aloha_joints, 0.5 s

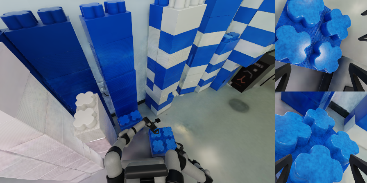R joints 29 65 -12 -76 2 -57 -5, 258 -338 288, 75 55 -37, 67 -61 42, 90. L joints -36 -8 -56 -58 22 55 -37, 409 -175 373, -18 -52 -83, -85 -34 40, 90. Camera -51 25 1546, 67 -3 -75, -7 -100 -3
[-0.627, -0.143, -0.970, -1.013, 0.383, 0.955, -0.648, 1.00, 0.507, 1.132, -0.215, -1.333, 0.037, -0.988, -0.087, 1.00]

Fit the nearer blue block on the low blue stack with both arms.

[-0.446, -0.067, -0.942, -1.046, 0.443, 0.873, -0.543, 0.99, 0.514, 1.098, -0.222, -1.275, 0.095, -0.880, -0.085, 1.00]
